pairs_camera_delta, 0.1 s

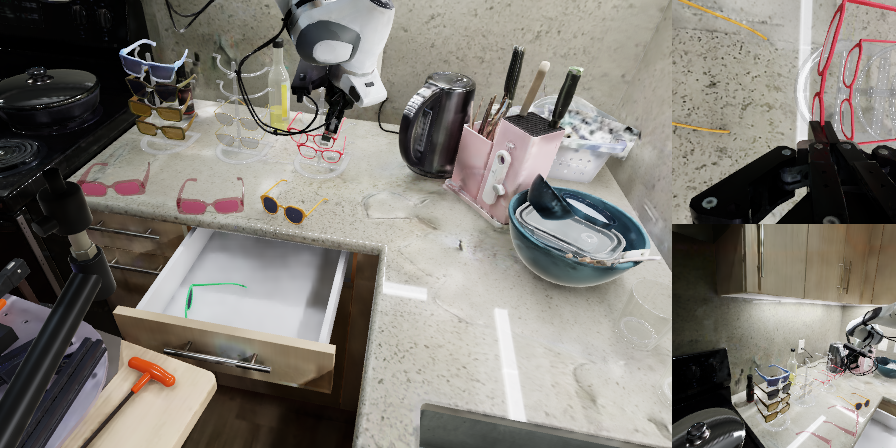R -21 -206 1005, -27 53 81, 16 -80 58, 3. Camera 613, 5 -78 -63

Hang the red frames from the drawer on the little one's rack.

position x=+4 y=-11 z=+20 rotation rx=+0.5 ry=+0.0 rz=+0.0 grip=-3
